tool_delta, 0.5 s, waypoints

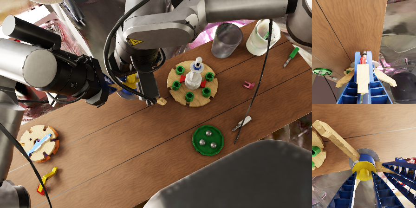R -66 629 323, -16 99 5, -92 -13 -36, 30. L -111 639 298, 44 86 23, -40 -5 92, 10. Camera 878, 0 93 36, 100 0 0

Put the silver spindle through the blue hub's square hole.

R508492462501500503501 L500500500500500500490
